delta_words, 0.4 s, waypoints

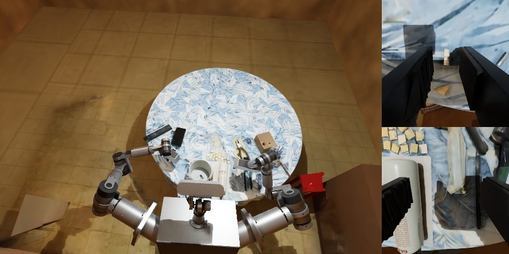R 305 1237 424, -10 97 22, 98 14 -17, 71. L -150 1327 511, 0 100 -1, 82 -1 -58, 27. Camera 1351, -1 86 51, 100 1 0

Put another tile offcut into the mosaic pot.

R left 1 up 1 away 1 tipaway 0 close 1 L down 6 near 1 cw 2
